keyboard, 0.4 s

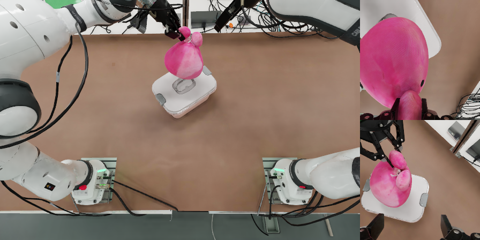R 151 419 502, -26 93 26, 67 -2 74, 84. L 1 518 557, 60 80 -3, 2 2 100, 30. Camera 932, -1 95 32, 100 1 0

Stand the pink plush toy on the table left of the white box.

L> a48 r1 e4 x30
